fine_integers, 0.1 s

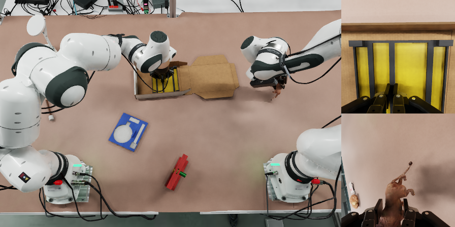R 408 -552 77, -28 -68 -68, 26 63 -73, 39. L 482 69 31, -1 0 -100, 8 -100 0, 9. Camera -91 14 1037, 34 1 -94, 0 -100 -1
40827,-55175,7702,-5394,-26898,11718,3886,48223,6944,3088,31378,1270,-203,917

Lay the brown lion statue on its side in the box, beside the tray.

40830,-55181,7725,-5390,-26900,11731,13,48891,6320,1948,31367,1277,-8,35
